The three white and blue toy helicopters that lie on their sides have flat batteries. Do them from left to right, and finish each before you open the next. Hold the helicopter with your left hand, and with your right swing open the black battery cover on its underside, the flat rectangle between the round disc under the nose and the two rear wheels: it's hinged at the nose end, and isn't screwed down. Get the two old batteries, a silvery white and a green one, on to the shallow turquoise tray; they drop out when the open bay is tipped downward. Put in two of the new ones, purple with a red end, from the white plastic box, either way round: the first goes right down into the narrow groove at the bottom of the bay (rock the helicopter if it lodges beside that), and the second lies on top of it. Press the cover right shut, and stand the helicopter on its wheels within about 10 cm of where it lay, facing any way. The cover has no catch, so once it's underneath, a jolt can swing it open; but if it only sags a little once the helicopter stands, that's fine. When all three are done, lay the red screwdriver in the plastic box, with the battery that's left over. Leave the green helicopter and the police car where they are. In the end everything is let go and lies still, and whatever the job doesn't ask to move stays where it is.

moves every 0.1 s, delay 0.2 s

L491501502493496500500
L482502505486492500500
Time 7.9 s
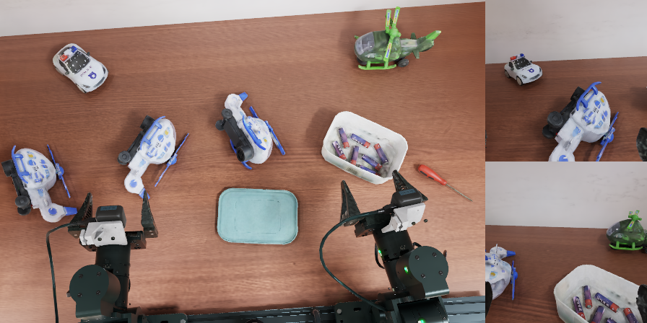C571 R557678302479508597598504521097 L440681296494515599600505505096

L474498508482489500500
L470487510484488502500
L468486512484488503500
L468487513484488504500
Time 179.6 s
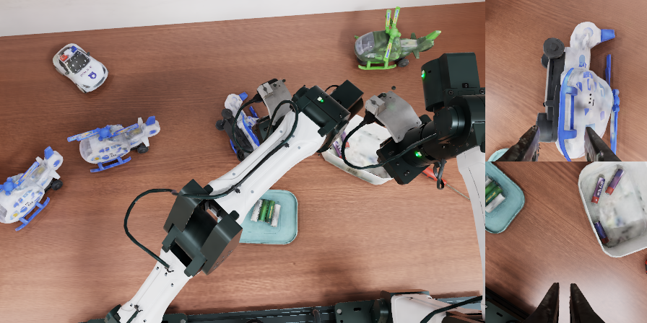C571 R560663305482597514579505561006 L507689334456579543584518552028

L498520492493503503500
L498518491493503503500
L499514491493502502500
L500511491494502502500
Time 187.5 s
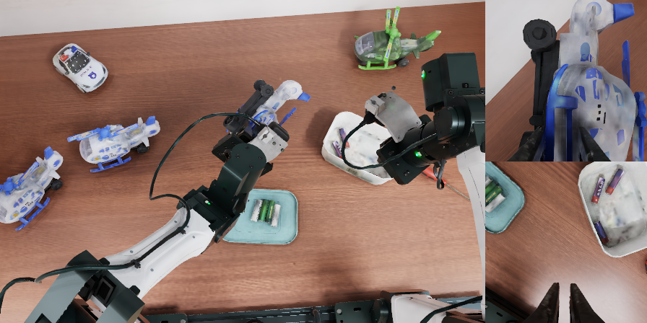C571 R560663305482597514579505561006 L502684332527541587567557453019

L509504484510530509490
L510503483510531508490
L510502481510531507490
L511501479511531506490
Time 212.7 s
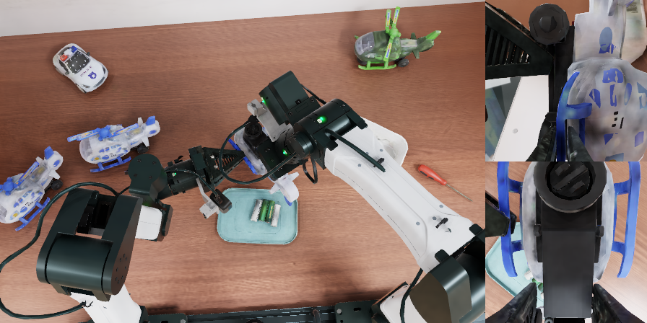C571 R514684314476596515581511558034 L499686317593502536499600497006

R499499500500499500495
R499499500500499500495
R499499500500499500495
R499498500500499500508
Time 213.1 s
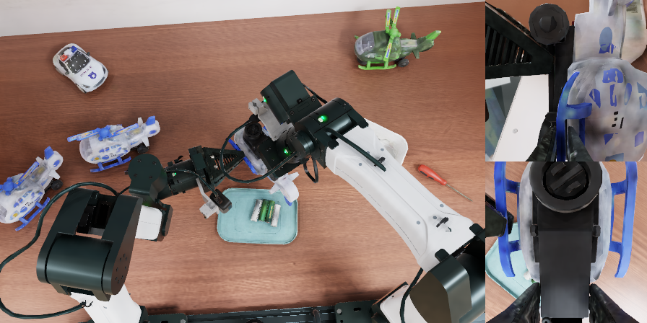C571 R514684314476596515581511558032 L499686317593502536499600497006

R499496500
R499492501
R499487502499499499500
R498481505
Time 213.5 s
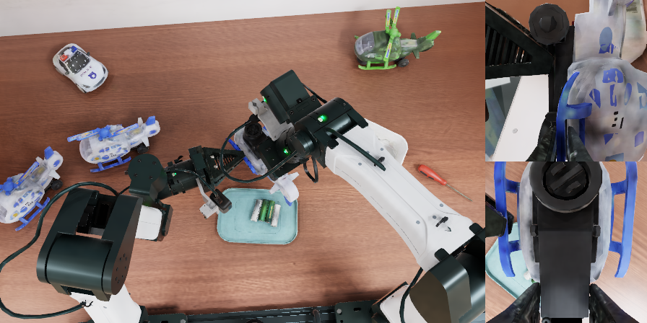C571 R514684314477596514581511558032 L499686317593502536499600497006

R497477508499499500500
R494474512500499500500
R492473515 L500503500
R491474515503500502500 L500504499
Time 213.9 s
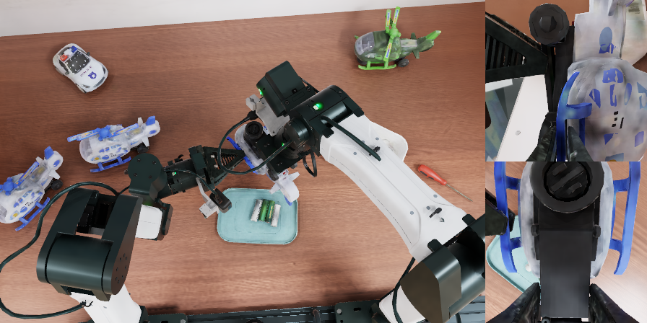C571 R514681314482598506581511558032 L499685317594501535499600499006

R490474517505500503500 L500504498
R491477514506501504500 L501504497
R492479511506501505500 L501504497
R494481508506501505500 L501504496
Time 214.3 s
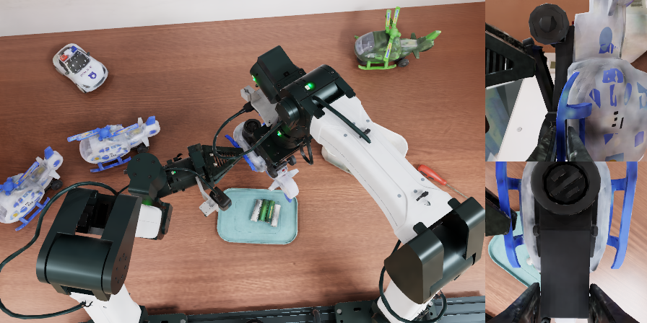C571 R513679316483599504580511559032 L498685319593501538499600499006

R494483507505501504500 L502504495
R495485506505501504500 L502503495
R495485506505501504500 L502502496
R495487505504501503500 L502502496
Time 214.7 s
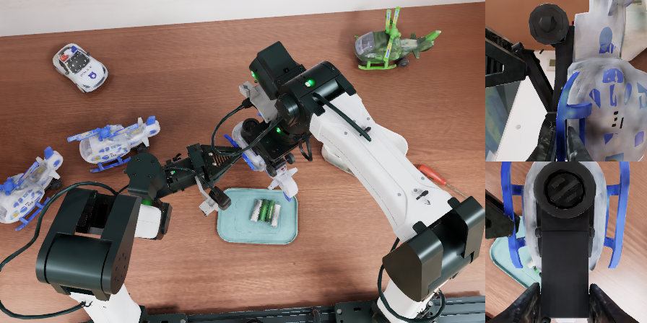C571 R513677317482598505580511559032 L498685318592502538499600498006

R496488504504501503500 L501501497
R497491503503501502500 L501501497
R499495500 L501500498
R500495500
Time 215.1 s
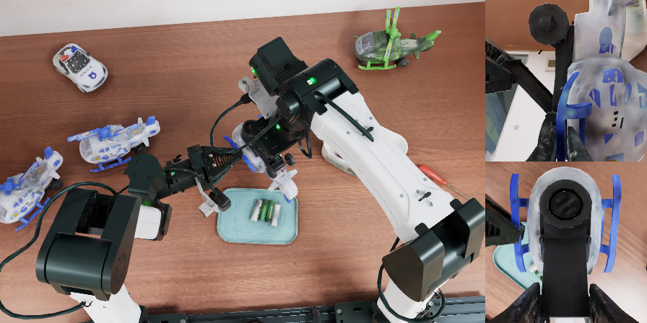C571 R512676319481598507580511559032 L498686318593502538499600497006

R500496500
R501497500
R501497500
R501498500
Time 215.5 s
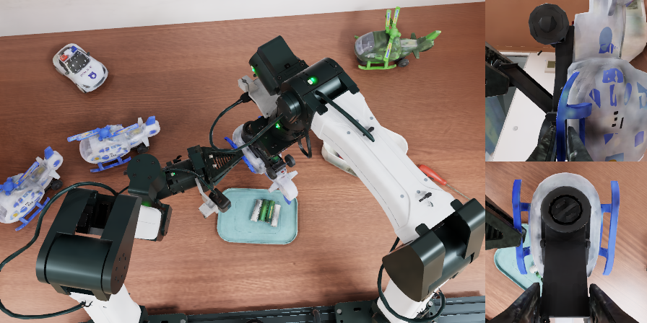C571 R512675319480598508580512559032 L498686318593502537499600497006

R501498500
hold
hold
L499499502
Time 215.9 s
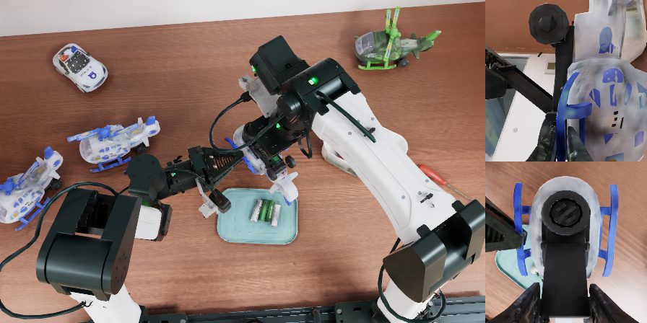C571 R512674319480598508581512558032 L499686317593502536499600497006

L499499502
L499499502
L499499502
L499499502
L499499502
L499499502
R501500500500500500514 L499499502
R501500500500500500512 L499499502
R501503499499500500506 L499499502
R501509498
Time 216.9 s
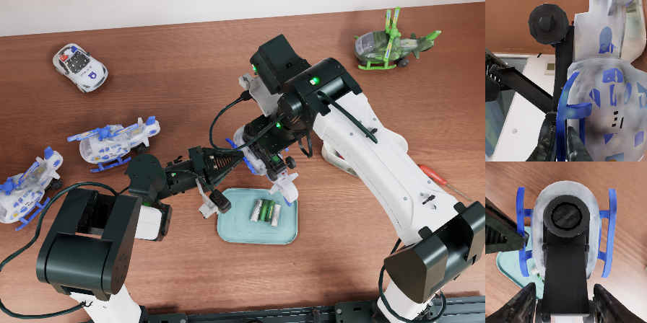C571 R512672319478597511580512558044 L499686317593502536499600496006

R508512488499500499500
R515513478500500500500
R522512469500500500500
R522508470
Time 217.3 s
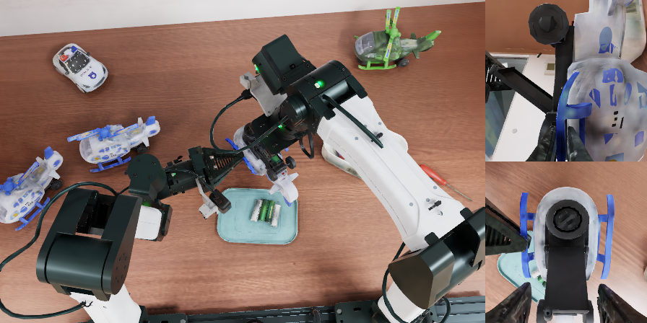C571 R514673316477596513580511559044 L499686317593502536499600496006

R516511479
R510516488
R505520494497500498472
R503521496497500498472
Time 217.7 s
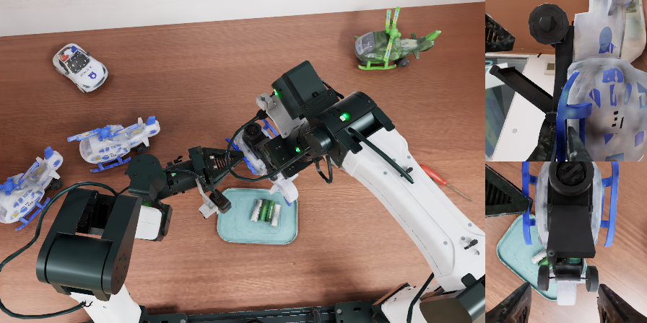C571 R517673311475595516580511559036 L499686317593502536499600496006

R501516499497500498487
R499512502497500498500
R493509510496500498500
R488507518497500498500
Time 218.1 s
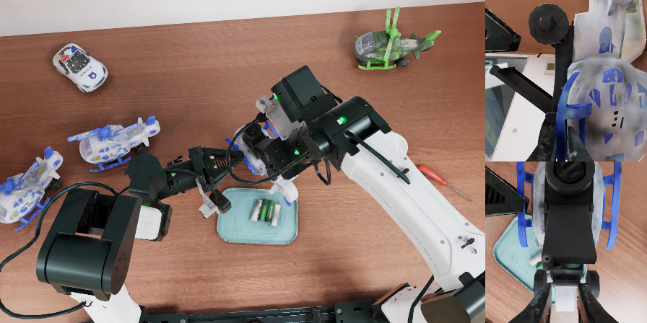C571 R517675311475595516580511559016 L499686317593502536499600496006

R484506523496500498500
R483506524496500497500
R481507526496500498500
R480509528496501498500
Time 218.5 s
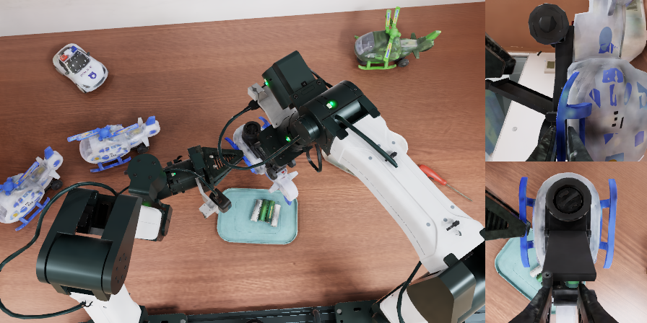C571 R512673318475595516580511559016 L499686317593502537499600496006

R486512520496501498500
R491513512496501498500
R503499501496501497500
R510485497496502497500
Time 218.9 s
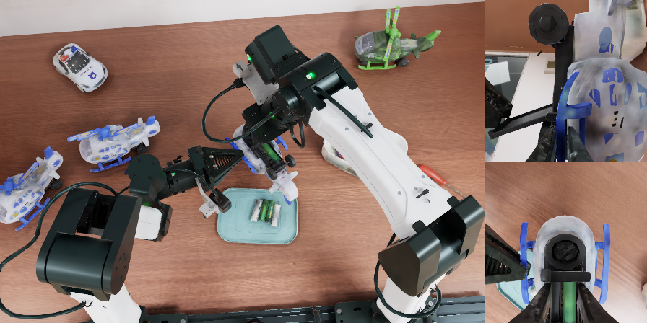C571 R507672326474595517580511559016 L499686317593502537499600496006

R509488498497502498500
R517491500498504499500
R529493498497507498500
R530491497498507498500
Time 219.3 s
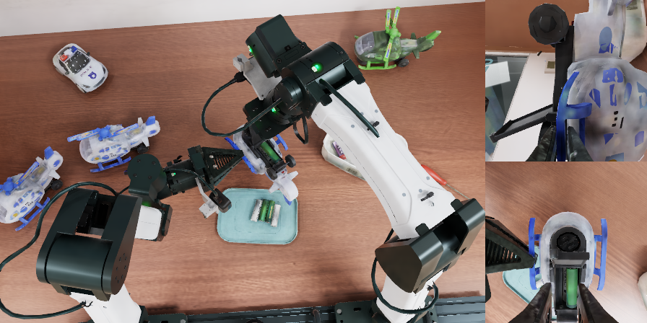C571 R510666325476596515581511557016 L499686317593502537499600496006

R535493497500509498500 L501499497498495502495
R540500496499511498500 L501498495496490504495
R547510496497513496500 L500496492495486506495
R547519499496514496506 L499492492498484507495
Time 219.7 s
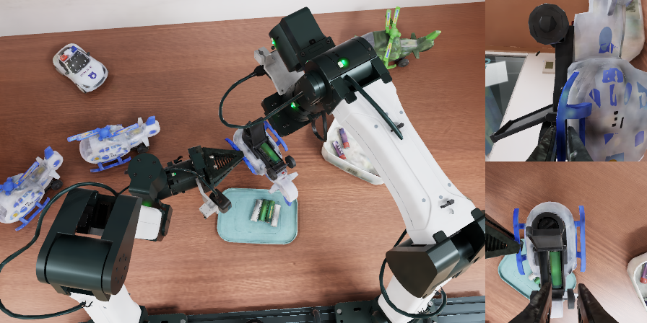C571 R521662324477596519586511550016 L499687316591507540497599490006

R544525500496513495506 L497494493498482507495
R544528500496513495500 L496496494497481507495
R532523498496510496500 L495498496499485505495
R533523497497510496500 L494498497498485505495
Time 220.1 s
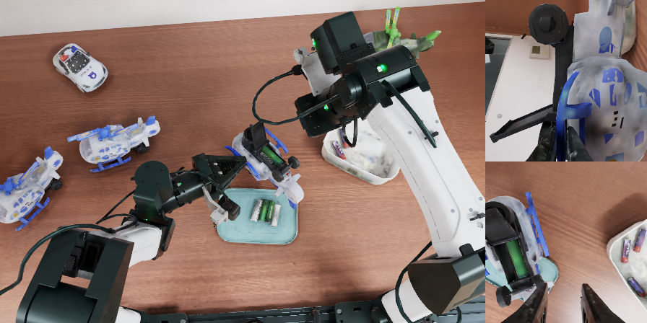C571 R534667325483596521592508538022 L500685313584515551492598483006

R535524497497511497500 L495501495495484506495
R543528497497513496500 L496500490494483506495
R533523496496510497500 L495496494498487504495
R531524495496510497500 L493497496497485503495
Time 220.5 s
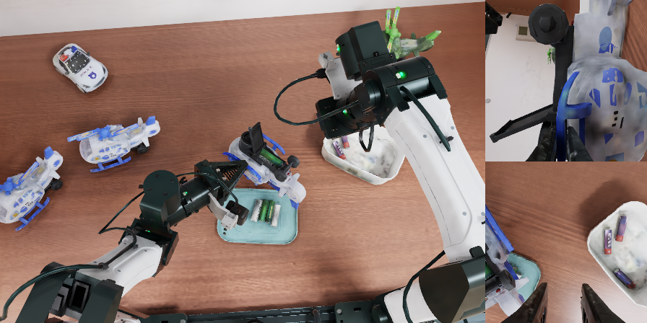C571 R543671326486596523596507529022 L501686311578523559488597477006

R534527496497511497500 L493502494494484503495
R541531496496513496500 L495500490492483503495
R531525494496510497500 L493498495495485502495
R531525494496509497500 L492497497496484501495
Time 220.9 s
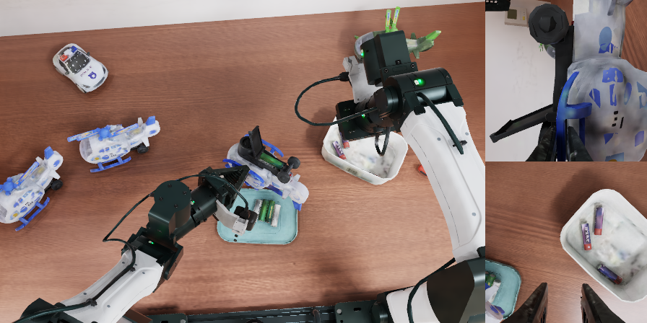C571 R554678327492597524598504517022 L501686308568532566486594469006

R534526494497510497500 L492497496495483501495
R541530494496513497500 L494496493493482502495
R530526492496509497500 L494491498496485500495
R517518491496505498500 L495485500496481499495
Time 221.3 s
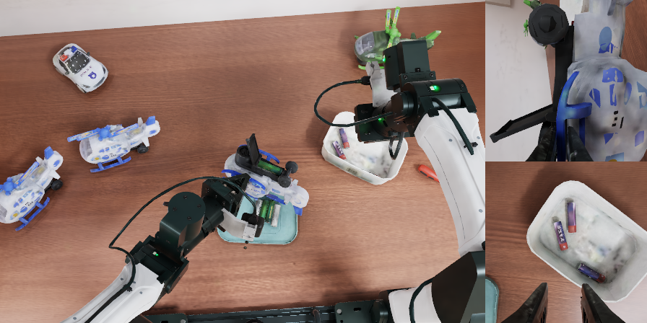C571 R565684328496597526600502506022 L501689304558542570485590458006

R507513491496502499500 L497482498495478499495
R505510492496502499500 L498481494493475498495
R505510492496502499500 L496480495492471496495
R505510493496502499500 L494480497492469495495
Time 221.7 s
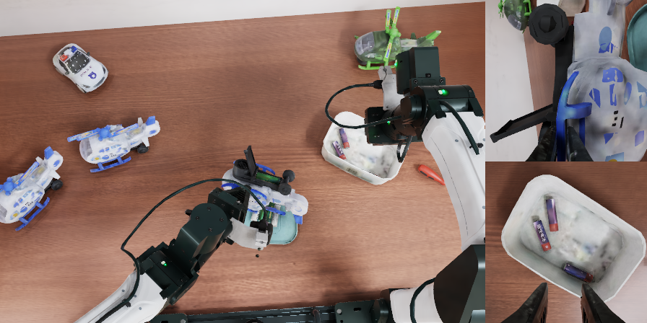C571 R566685327497597525600502504022 L502691299547553571486584447006

R504510493496501499500 L494480497492468494495
R504508494497501499500 L494484497492468493495
R502506495 L495488496492468492495
R501504497 L496491495492469491495
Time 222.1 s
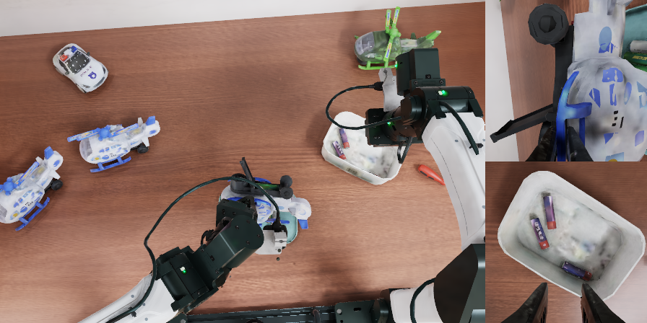C571 R567687326498597523600501503022 L502690294526566570499573432006

R501502499 L497491495492469490495
L498493495492470488495
L499494495492471488495
L499496495491472487495
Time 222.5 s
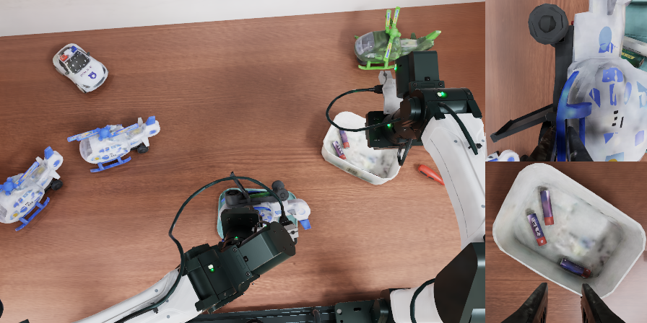C571 R568687326499597523600501503022 L501691290510576564521561424006

L500498494491473487495
L501499493490474487495
L501501492490475487495
L501501493490476486495
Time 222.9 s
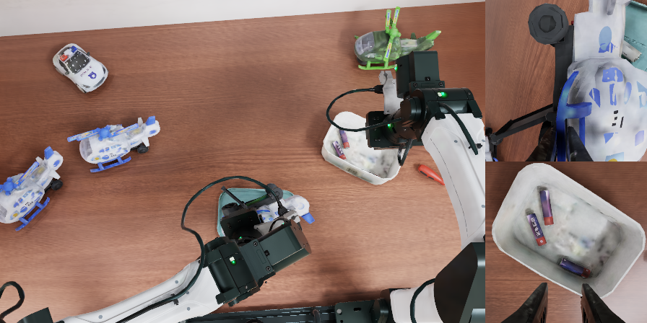C571 R568687326499597522600501503022 L501692287503583556542550425006

L500501494489476486495
L499501496489477485495
L498501498489477485495
L497500499489477485495
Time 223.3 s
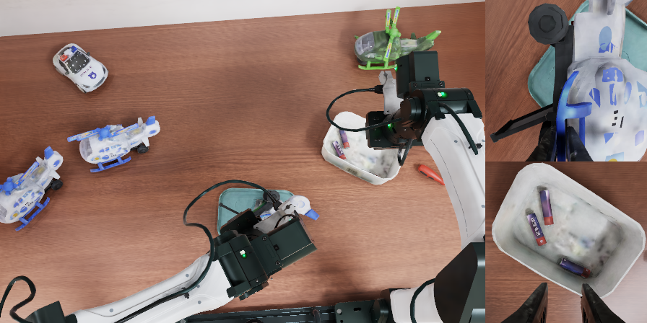C571 R568687325499597522600501503022 L502694284504589545564533431006

L497499499489478485495
L497498501489479484495
L497497501490480483495
L497496502491481481495
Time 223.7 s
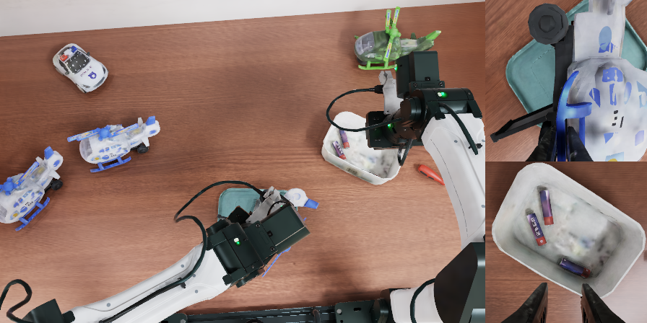C571 R568687325499597522600501503022 L502696284509594534584511446006

L498496501492482480495
L493499497492483480495
L491503494491484480495
L490503493491485479495
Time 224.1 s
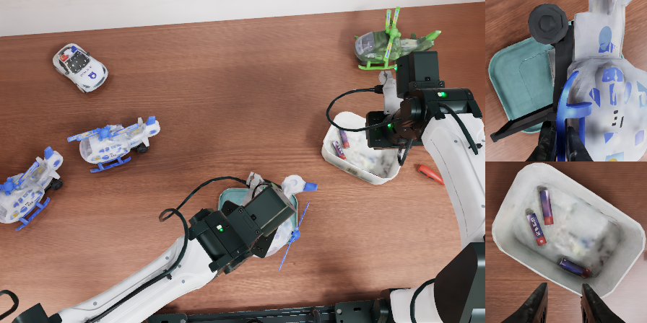C571 R568687325499597522600501503022 L503695286524592530592488463006

L491501493491486478495
L492501492492488478495
L493501491492490477495
L492500491493493476495
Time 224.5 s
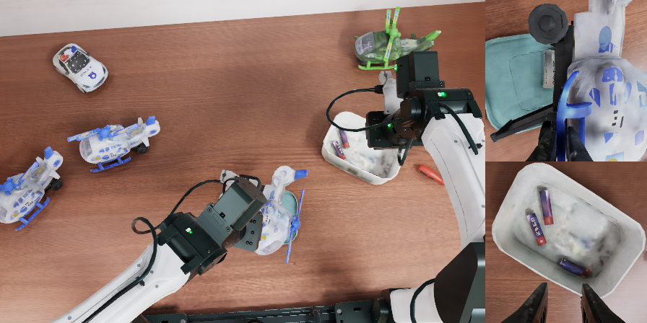C571 R568687325499597522600501503022 L501695286541586530591464479006

L492499490493495475495
L495500489494498483495
L499501488495501490495
L501502489496502495495
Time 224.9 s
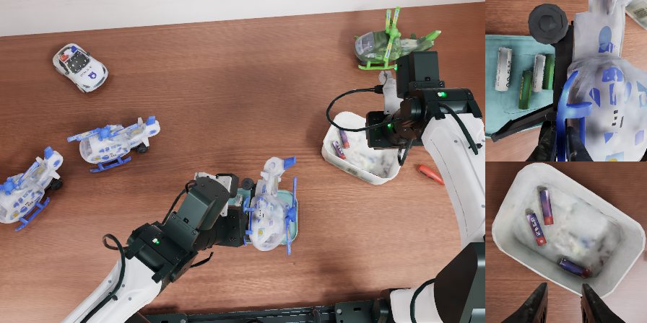C571 R568687325499597522600501503022 L499694286557576531582444488006

L499503492498502497495
L498503494
L497503495
L498502496
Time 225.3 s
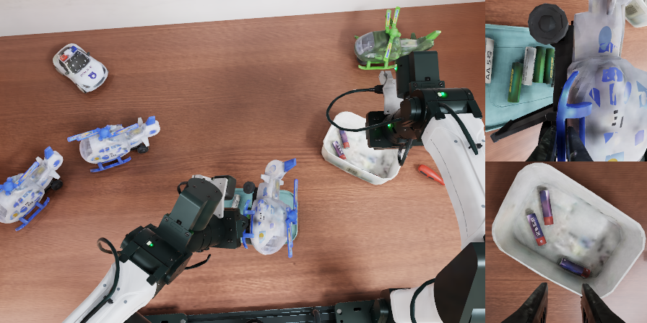C571 R568687325499597522600501503022 L499694285559575528580441488006

L499501497
L499501498
hold
hold
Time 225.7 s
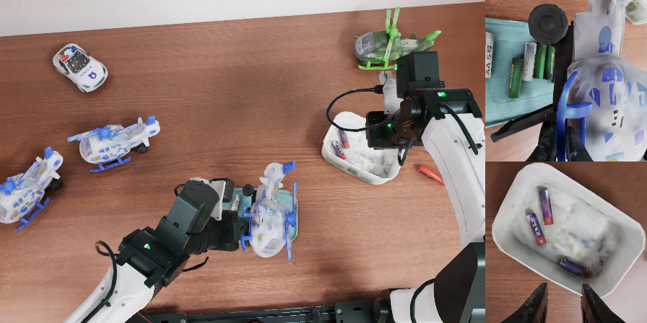C571 R568687325499597522600501503022 L499694284560575528580441488006

hold
R496512508499498502500 L500498503506503502495
R492524517498495504500 L500496506511505503495
R490530520497493505500 L500495508514506504495
R488533519497492505500 L499494510517507506495
R486531521498491506500 L498494511519508507495
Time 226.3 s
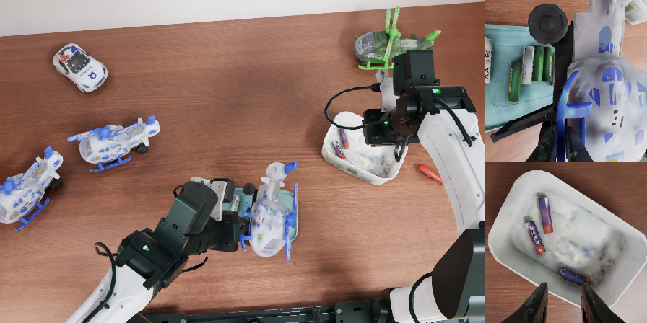C571 R567695330497598520600502505022 L499693286561573532579443479006

R487524517499492505500 L498495510516507507495
R486526515499492505500 L499495510518508507495
R485526519501492505500 L499495512521509508495
R485531516501493505500 L499494513524510509495
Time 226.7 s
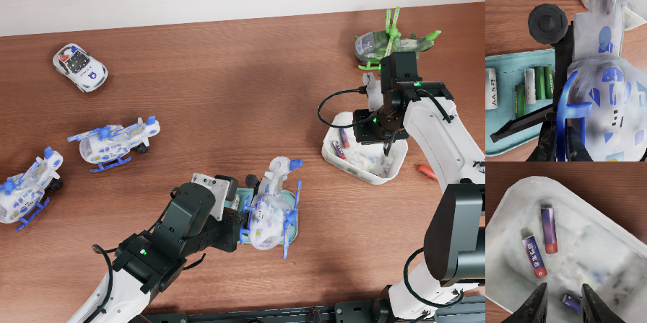C571 R565706335493598517599506510022 L499691289561569539579451464006

R485533512500494504500 L499495512524511510495
R487520505500495503500 L499496512524511510495
R489510500499496502500 L500496512525511510495
R489503499500496502500 L499496512525511511495
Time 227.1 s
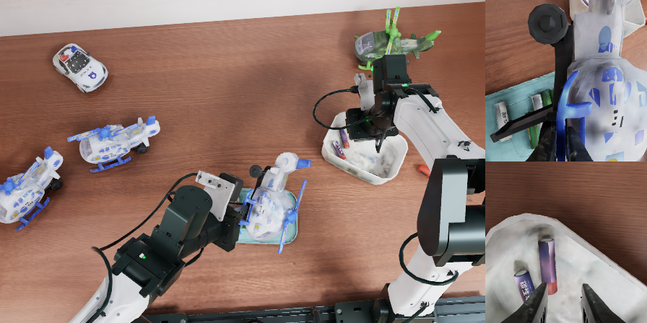C571 R564715339491598518599507512022 L499689293562561548576467444006

R489501501500496502500 L499497511525510511495
R490501500500496502500 L499497511525510511495
R490501500500496502500 L499498511525509511495
R491501500500497502500 L498498511524509511495
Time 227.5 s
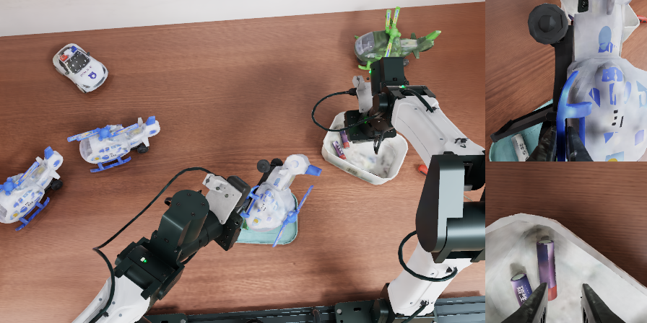C571 R563715339490598517599507513022 L500687296565553554570485430006

R495501501 L498499511523509511495
R497500501 L498501510523509512495
L500502508523510512495
R500499502 L501502506522510511495
